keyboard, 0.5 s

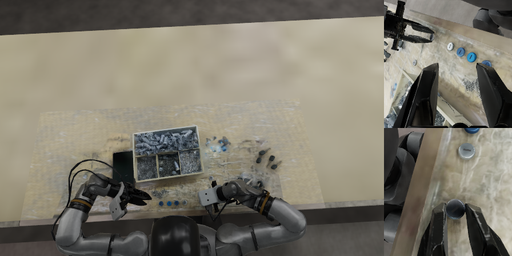R 31 932 61, -61 77 -17, -27 1 96, 16. L -164 847 57, 82 51 -26, -57 69 -44, 31. Camera 951, -1 94 35, 100 1 0

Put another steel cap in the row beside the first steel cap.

R> a1 f3 x14
